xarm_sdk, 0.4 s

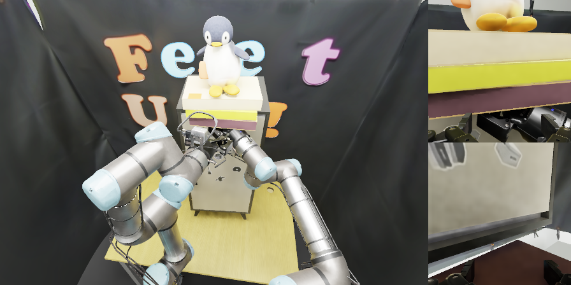R 457 106 960, 73 65 19, -67 75 1, 88. L 315 94 982, 96 -19 -21, -20 -98 -1, 88. Camera -285 6 1500, 72 11 -68, 15 -99 -1
right.set_servo_cartesian([457.0, 106.2, 960.5, 2.1, 79.0, 43.9])
right.set_gripper_position(850)
left.set_servo_cartesian([314.7, 93.7, 981.8, -178.2, -77.9, -13.1])
left.set_gripper_position(850)

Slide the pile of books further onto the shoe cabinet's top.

right.set_servo_cartesian([454.8, 104.0, 964.7, -0.2, 78.0, 41.7])
left.set_servo_cartesian([322.7, 90.5, 979.0, -178.8, -77.4, -11.0])
left.set_gripper_position(848)
